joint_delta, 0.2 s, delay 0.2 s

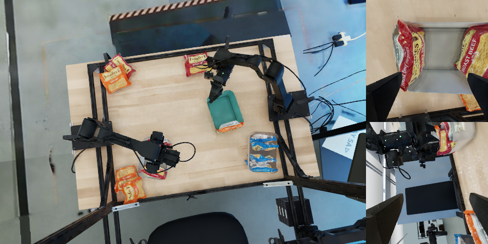R joints -38 120 79 -90 -85 -35, 63 -99 189, -82 57 -6, -2 -13 -99, 80. L joints -26 98 83 -77 -1 -10, -136 189 150, 3 3 -100, -96 29 -2, 80. Camera -209 74 1448, 15 -2 -99, -15 -99 0

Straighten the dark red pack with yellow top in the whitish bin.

L540495465533490539500
